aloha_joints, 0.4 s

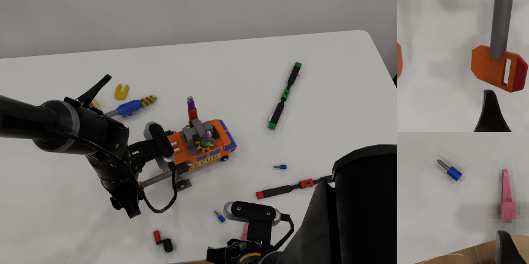R joints 76 131 -41 96 -29 -6, 153 -81 56, 42 -10 -90, -27 -96 -2, 27. L joints -34 120 -56 4 27 33, 273 127 98, 0 -1 -100, -94 -34 0, 41. Camera 19 24 718, 51 -6 -86, -11 -99 0
[-0.592, 2.097, -0.978, 0.077, 0.468, 0.567, 0.41, 1.323, 2.279, -0.710, 1.679, -0.507, -0.101, 0.27]

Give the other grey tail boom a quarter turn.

[-0.579, 2.150, -1.020, 0.054, 0.440, 0.619, 0.42, 1.323, 2.279, -0.710, 1.679, -0.507, -0.101, 0.26]
